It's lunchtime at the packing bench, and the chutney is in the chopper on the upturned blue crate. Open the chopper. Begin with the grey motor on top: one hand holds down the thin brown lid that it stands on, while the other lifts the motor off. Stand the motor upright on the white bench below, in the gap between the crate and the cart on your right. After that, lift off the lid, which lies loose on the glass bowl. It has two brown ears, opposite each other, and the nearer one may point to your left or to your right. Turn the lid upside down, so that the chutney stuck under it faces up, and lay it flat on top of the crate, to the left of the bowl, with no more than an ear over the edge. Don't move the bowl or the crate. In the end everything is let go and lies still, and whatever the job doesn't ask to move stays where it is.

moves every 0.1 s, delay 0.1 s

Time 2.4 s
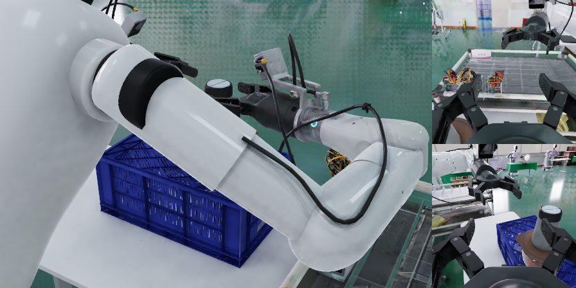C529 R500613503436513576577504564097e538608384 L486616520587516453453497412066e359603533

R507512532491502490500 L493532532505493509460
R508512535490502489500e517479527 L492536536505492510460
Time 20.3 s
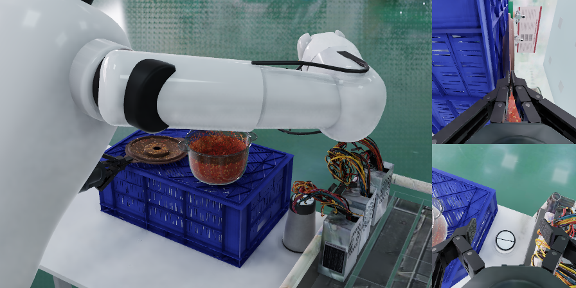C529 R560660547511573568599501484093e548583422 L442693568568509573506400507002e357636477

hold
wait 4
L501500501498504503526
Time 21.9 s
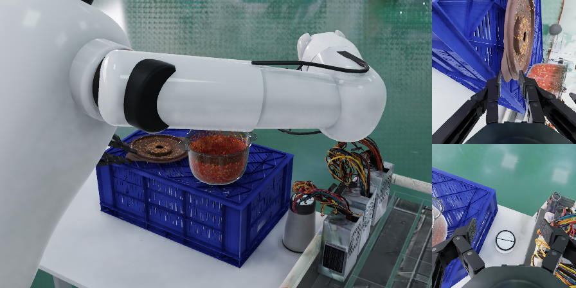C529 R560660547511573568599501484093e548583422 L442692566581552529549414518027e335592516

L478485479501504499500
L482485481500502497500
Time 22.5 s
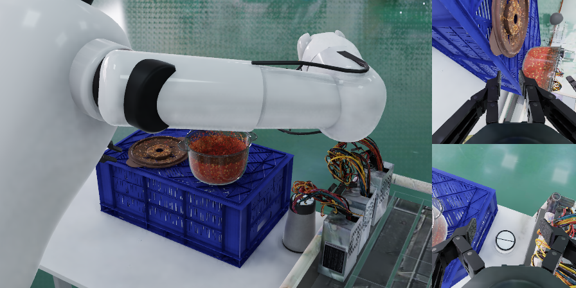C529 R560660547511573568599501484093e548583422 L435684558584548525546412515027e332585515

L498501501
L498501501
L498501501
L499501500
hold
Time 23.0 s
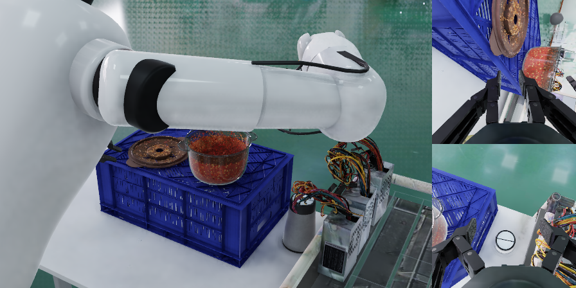C529 R560660547511573568599501484093e548583422 L435685559584548526546413515027e332585515

hold
hold
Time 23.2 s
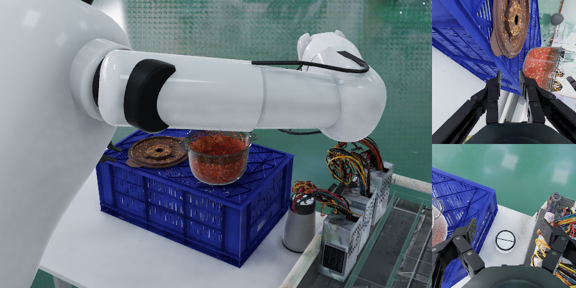C529 R560660547511573568599501484093e548583422 L435685559584549526546413515027e332585515

hold
hold
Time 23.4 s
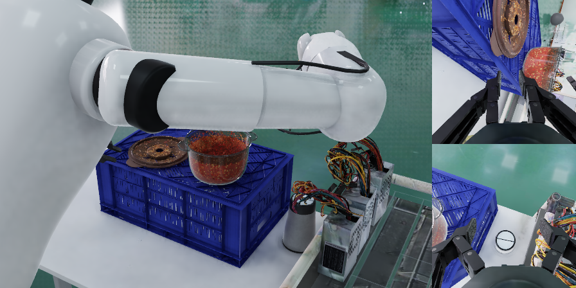C529 R560660547511573568599501484093e548583422 L435685559584549526546413515027e332585515

hold
hold
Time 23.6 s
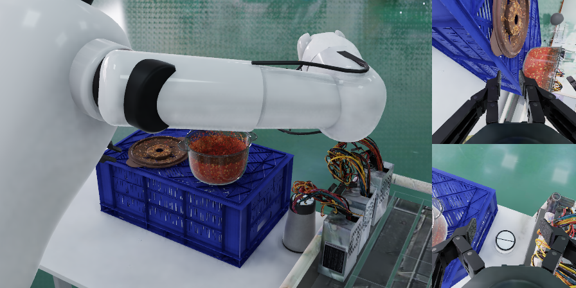C529 R560660547511573568599501484093e548583422 L435685558584549526546413515027e332585515

hold
hold
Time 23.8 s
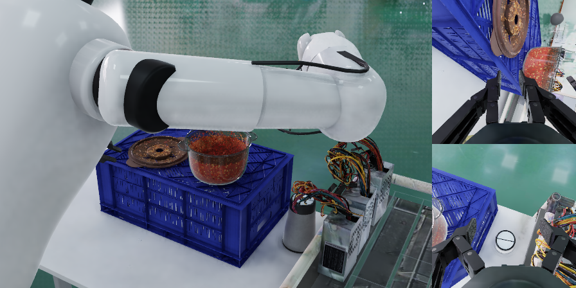C529 R560660547511573568599501484093e548583422 L435685558584549526546413515027e332585515

hold
hold
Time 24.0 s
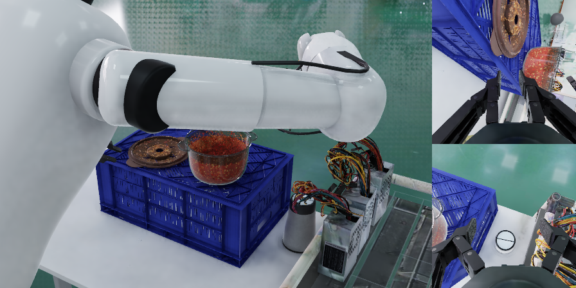C529 R560660547511573568599501484093e548583422 L435685558584549526546413515027e332585515

hold
hold
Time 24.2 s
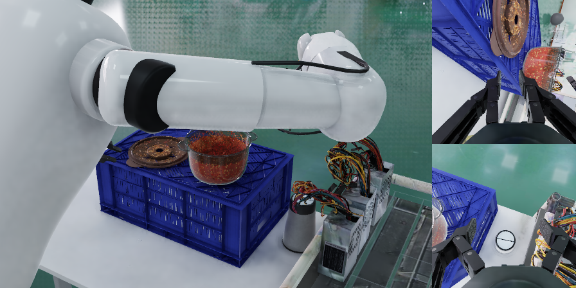C529 R560660547511573568599501484093e548583422 L435685558584549526546413515027e332585515

done
